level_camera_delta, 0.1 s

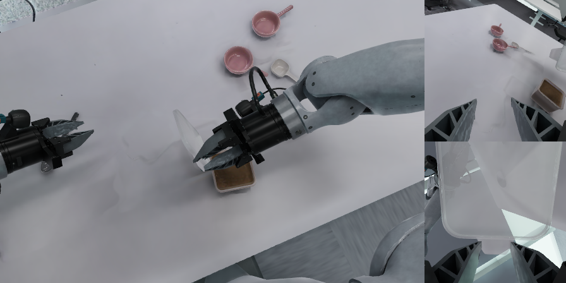R -17 580 134, -86 29 -43, 43 86 -27, 28. L -255 644 213, 68 53 50, 72 -36 -59, 37. Camera 821, 0 96 28, 100 0 0

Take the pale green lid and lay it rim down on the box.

R507514497508498489472 L476521503495495512501
